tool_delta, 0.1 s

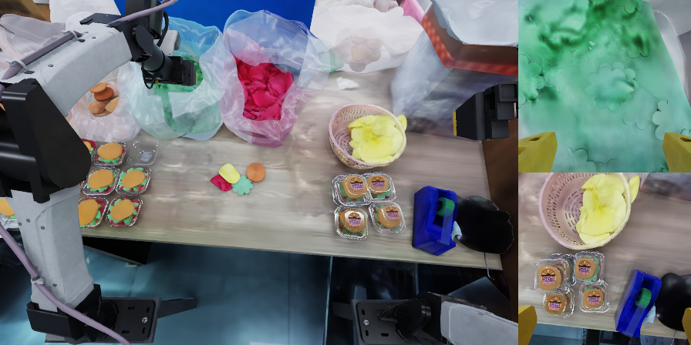R 350 260 217, 0 90 44, 100 -1 2, 94. L -231 445 530, 3 84 54, 100 0 -6, 69. Camera 569, 1 89 46, 100 -1 0

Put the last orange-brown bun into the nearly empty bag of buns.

R500500500 L503519439499503501501
